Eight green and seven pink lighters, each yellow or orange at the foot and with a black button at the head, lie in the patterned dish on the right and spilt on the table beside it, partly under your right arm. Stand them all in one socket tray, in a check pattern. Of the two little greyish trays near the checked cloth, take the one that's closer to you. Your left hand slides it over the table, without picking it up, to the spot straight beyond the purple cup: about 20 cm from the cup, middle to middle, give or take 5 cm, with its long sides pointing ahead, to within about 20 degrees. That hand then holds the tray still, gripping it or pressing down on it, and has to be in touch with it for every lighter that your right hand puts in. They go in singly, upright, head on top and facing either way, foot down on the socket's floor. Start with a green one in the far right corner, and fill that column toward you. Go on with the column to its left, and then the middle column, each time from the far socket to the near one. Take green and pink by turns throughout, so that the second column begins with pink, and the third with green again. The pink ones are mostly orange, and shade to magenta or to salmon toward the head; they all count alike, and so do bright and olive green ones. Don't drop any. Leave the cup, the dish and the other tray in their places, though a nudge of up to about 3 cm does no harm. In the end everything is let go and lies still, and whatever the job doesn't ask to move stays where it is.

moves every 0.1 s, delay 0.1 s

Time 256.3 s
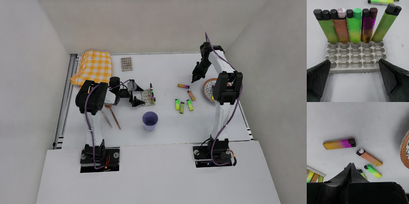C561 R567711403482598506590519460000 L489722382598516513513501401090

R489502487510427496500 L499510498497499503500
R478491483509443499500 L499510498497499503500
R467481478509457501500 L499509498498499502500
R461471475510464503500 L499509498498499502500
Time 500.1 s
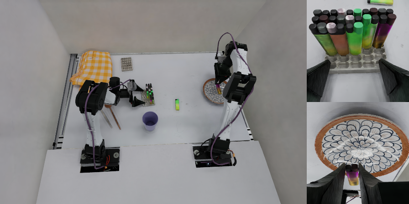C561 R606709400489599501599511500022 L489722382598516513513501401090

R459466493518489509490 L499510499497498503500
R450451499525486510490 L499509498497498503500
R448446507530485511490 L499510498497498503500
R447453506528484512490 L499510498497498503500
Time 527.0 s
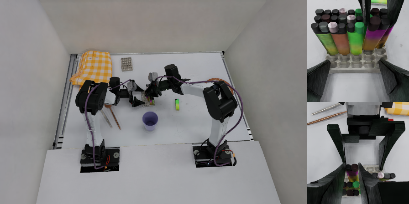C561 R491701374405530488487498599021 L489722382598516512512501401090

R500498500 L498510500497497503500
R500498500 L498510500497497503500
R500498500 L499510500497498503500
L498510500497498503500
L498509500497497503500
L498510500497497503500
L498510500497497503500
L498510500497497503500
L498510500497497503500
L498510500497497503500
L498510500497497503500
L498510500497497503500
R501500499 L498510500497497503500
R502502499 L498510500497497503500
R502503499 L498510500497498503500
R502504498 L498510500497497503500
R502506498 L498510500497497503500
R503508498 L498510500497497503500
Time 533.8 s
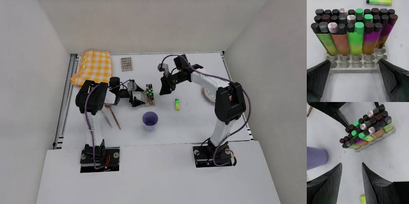C561 R514697375422562498531542585033 L489722382598516512512501401090

R524499507483519485500 L498510500497497503500
R524501507483519485500 L498509500497497503500
R525501507483519484500 L498510500497497503500
R525501506484520484500 L498510500497497503500
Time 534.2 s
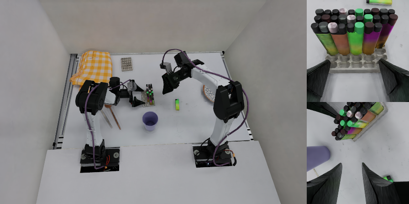C561 R519698376432573499550548572033 L489722382598516512512501401090

R525501506485520483500 L499510500497498503500
R525501505485520483500 L498510500497498503500
R525502505485520483500 L498510500497497503500
R525503505486520483500 L498510500497497503500
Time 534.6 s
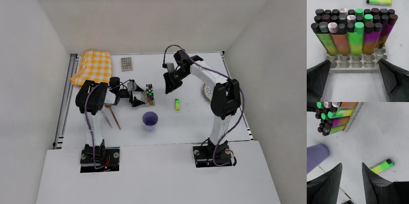C561 R524700377444583497568547556033 L489722382598516512512501401090

R526504505486520482500 L498510500497497503500
R526505504487520481500 L498510500497497503500
R525505505487520481500 L498510500497497503500
R525506504488520480500 L498510500497497503500
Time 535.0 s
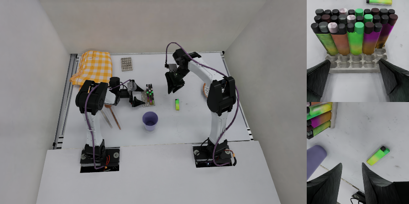C561 R529703379459591494583540538033 L489722382598516512512501401090

R525507503488521480500 L498510500497497503500
R525507502489520479500 L498510500497498503500
R526507502489520479500 L498510500497497503500
R525507503490520478500 L498510500497497503500
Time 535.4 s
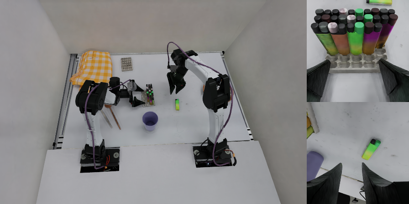C561 R534707380475596489594527520033 L489722382598516512512501401090

R525507502491519478500 L498510500497497503500
R524505501492517479500 L498510500497497503500
R523503500493515482500 L498510500497497503500
R519501500496511487500 L498510500497497503500
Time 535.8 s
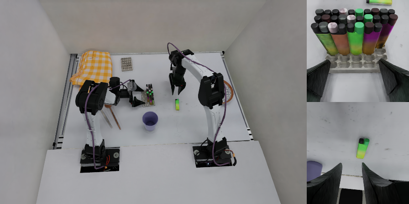C561 R538711381491598483599510504033 L489722382598516512512501401090

R515501499498508492500 L498510500497497503500
R512501500499505495500 L498510500497497503500
R510503500499504496500 L498510500497497503500
R510504500499504496500 L498510500497497503500
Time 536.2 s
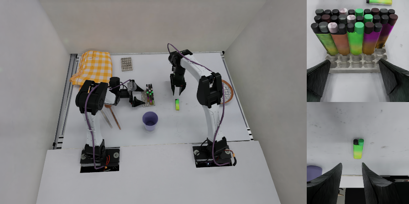C561 R539712381496598481600504499033 L489722382598516512512501401090

R510505500499503497500 L498510500497498503500
R510504501500503497500 L498510500497497503500
R509504502500503497500 L498510500497497503500
R508502502500503497500 L498510500497497503500
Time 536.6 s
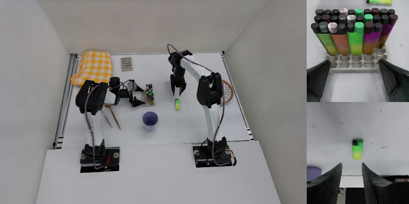C561 R540713380497598481600503499033 L489722382598516512512501401090

R508501502500503498500 L498510500497497503500
R509500502500503498500 L498510500497497503500
R509501502500503498500 L499510500497498503500
R507500501500502498500 L498510500497497503500
R506500501 L498510500497497503500
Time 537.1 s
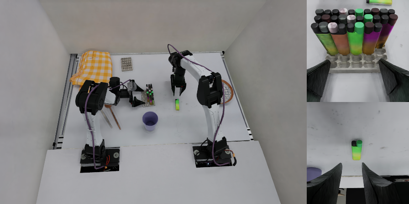C561 R540714380497598481600502498033 L489722382598516512512501401090

R503499500 L498510500497497503500
L498510500497498503500
L498510500497497503500
L498510500497497503500
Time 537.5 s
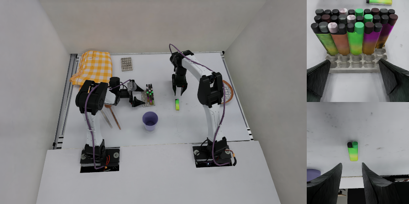C561 R542714381498598481600501496033 L489722382598516512512501401090

L498510500497497503500
L498510500497497503500
L498510500497497503500
L498510500497497503500
L498510500497497503500
L499510500497498503500
L498510500497497503500
L498510500497497503500
L498510500497497503500
L499510500497498503500
L498510500497497503500
L498510500497497503500
L498510500497497503500
R499509500500500500509 L498510500497497503500
R499517500500500500509 L498510500497497503500
R499518500501500500507 L498510500497497503500
R498519504 L498510500497498503500
R497517507504501501500 L498510500497498503500
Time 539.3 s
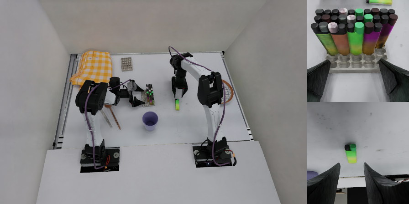C561 R543718379500598478600499496040 L489722382598516512512501401090

R497516509504501502500 L498510500497497503500
R496512509504501501500 L499509500497497503500
R497512509504501501500 L499510500497498503500
R497512507503501501500 L498510500497497503500
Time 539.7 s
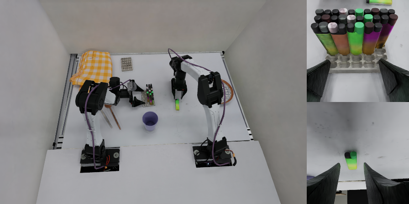C561 R542721379499598479600500496040 L489722382598516512512501401090

R498514506 L498510500497497503500
R498511506 L498510500497497503500
R498511506 L498510500497497503500
R498512505 L498510500497497503500
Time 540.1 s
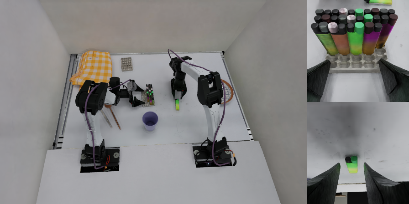C561 R542723379499598480600501496040 L489722382598516512512501401090

R499511504 L498510500497497503500
R499510504 L498510500497497503500
R499509504 L498510500497498503500
R499508504 L499510500497498503500
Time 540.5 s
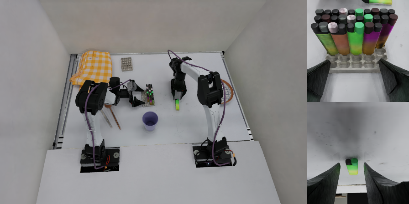C561 R542724380498598481600501496040 L489722382598516512512501401090

R499507504 L498510500497497503500
R499507503 L498509500497497503500
R499507503 L498510500497497503500
R499507502 L498510500497497503500
